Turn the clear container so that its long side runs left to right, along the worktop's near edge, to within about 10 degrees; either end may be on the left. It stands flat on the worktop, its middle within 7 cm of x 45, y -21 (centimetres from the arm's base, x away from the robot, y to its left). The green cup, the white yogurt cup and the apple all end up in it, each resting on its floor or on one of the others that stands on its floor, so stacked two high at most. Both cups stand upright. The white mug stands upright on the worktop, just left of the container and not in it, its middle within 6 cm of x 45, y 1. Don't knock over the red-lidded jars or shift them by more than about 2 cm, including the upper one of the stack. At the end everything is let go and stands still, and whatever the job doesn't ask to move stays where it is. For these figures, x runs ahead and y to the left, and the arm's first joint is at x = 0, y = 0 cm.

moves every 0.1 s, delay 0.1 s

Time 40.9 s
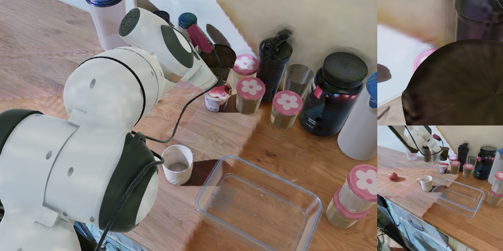C553 R515684434559575529545500411074e458595306

hold
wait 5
R501501485497494505500
R503501471495487509500
R506499461496484510500
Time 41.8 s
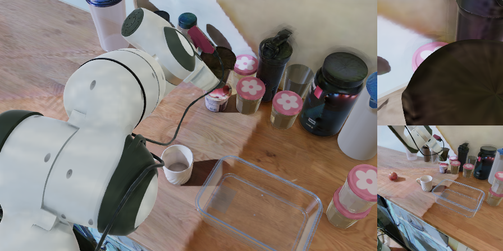C553 R515685430554579530550499413074e457594304

R504499463496484508500
R499502466496485506500
R501499466497485504500
R503499464499485502500
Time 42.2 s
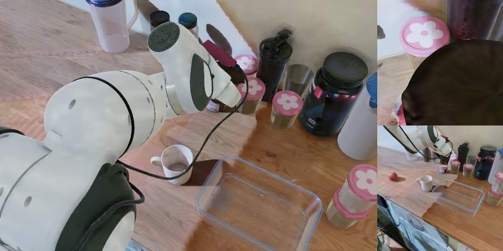C553 R518685415538585535568499427074e452589293

R502500465500484502500
R503500465500484501500
R503499465501484501500
R503498465502485500500
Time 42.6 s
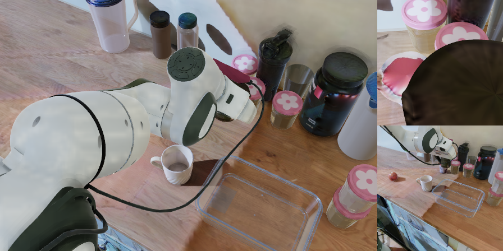C553 R520685401528587541583499444074e444586285

R503499464503484499500
R503499464505484498500
R503499465505484499500
R503499465506484499500
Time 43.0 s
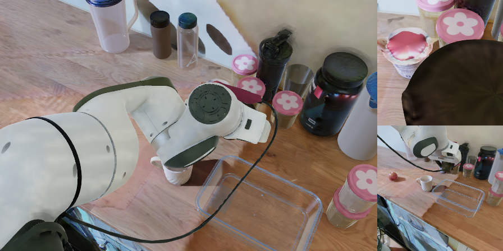C553 R522685386520584550593499464074e439585277

R504499465505484499500
R504501467506485499500
R503503467505485500500
R503507468505485500500
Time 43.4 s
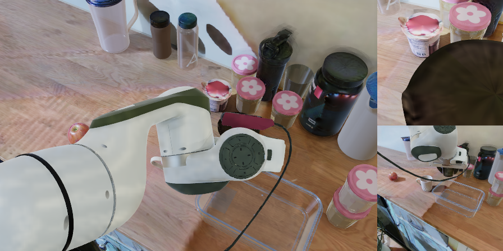C553 R524685371509580559599499486074e438584268

R503511468505486500500
R503520474505488500500
R503525479504490501500
R502532489502494501500
